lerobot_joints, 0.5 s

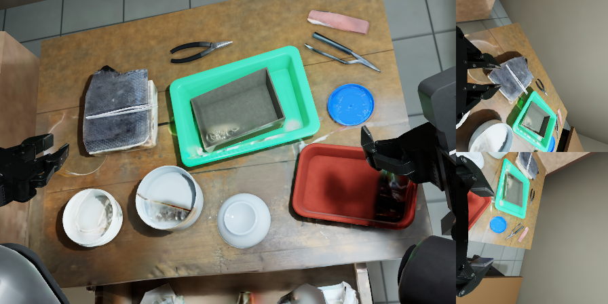R joints 25 -9 -25 -152 11 69 51, 363 -324 220, 78 24 -57, 29 -96 0, 107. L joints 18 37 3 -136 14 59 -25, 418 242 152, 66 -38 -65, -59 -80 -13, 30. Camera 119 -219 848, 33 20 -92, -7 -97 -23
{"right_j1.pos": 25.3, "right_j2.pos": -9.1, "right_j3.pos": -25.1, "right_j4.pos": -152.0, "right_j5.pos": 11.0, "right_j6.pos": 68.7, "right_j7.pos": 51.2, "right_grip.pos": 100, "left_j1.pos": 18.2, "left_j2.pos": 37.4, "left_j3.pos": 3.4, "left_j4.pos": -135.9, "left_j5.pos": 14.1, "left_j6.pos": 58.8, "left_j7.pos": -25.5, "left_grip.pos": 28}

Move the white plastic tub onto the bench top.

{"right_j1.pos": 25.3, "right_j2.pos": -9.1, "right_j3.pos": -25.1, "right_j4.pos": -152.0, "right_j5.pos": 11.0, "right_j6.pos": 68.7, "right_j7.pos": 51.2, "right_grip.pos": 100, "left_j1.pos": -2.7, "left_j2.pos": 59.9, "left_j3.pos": -21.6, "left_j4.pos": -127.6, "left_j5.pos": 10.7, "left_j6.pos": 60.1, "left_j7.pos": -47.4, "left_grip.pos": 26}
